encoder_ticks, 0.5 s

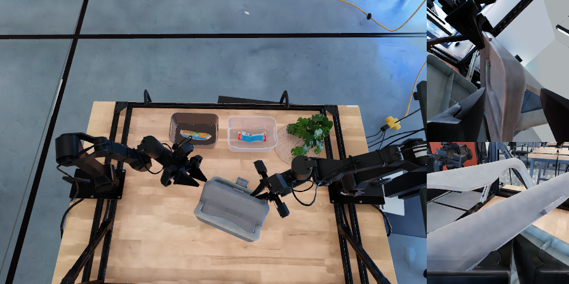R joints 5 73 35 26 -19 -5, -87 -66 223, -40 89 -21, 91 41 1, 0. L joints 17 89 23 77 51 -55, -36 91 226, -58 -81 12, -51 47 72, 45. Camera -253 37 1066, 39 2 -92, 2 -100 -1
2104,2883,2441,2339,1827,1986,0,2242,3058,2308,2929,2630,1418,45

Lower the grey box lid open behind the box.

2104,2883,2441,2339,1827,1986,0,2186,3082,2358,2894,2576,1443,39
